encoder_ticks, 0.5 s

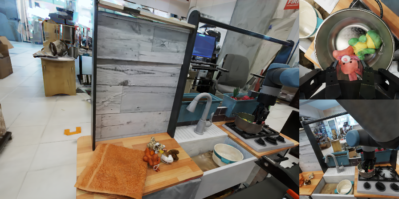R joints -217 -33 72 -122 -90 -79, 660 -332 197, -11 8 -99, 66 -74 -13, 40. Camera 268 480 504, 84 -39 -37, -36 -92 15
-422,1675,2869,663,1021,1153,40

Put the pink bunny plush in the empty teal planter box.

-421,1675,2868,662,1021,1153,0
